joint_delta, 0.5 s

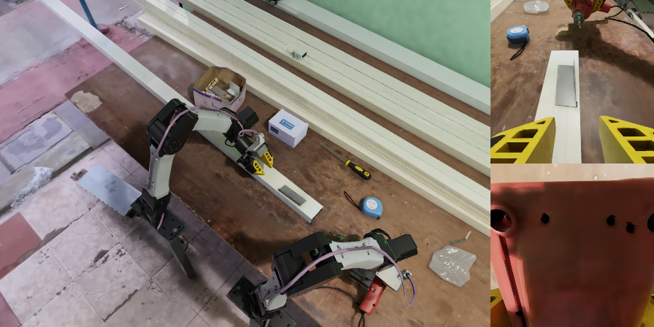R joints -31 98 62 -40 -4 55, 304 -401 68, 25 -6 -97, -97 -7 -24, 74. L joints -7 112 68 -34 67 77, 343 36 114, -3 -92 -38, -100 3 1, 33. Camera -152 -299 1107, 40 34 -85, 65 -76 0

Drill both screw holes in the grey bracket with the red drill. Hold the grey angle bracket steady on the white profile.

R501505494433506514459 L500500502500499500501
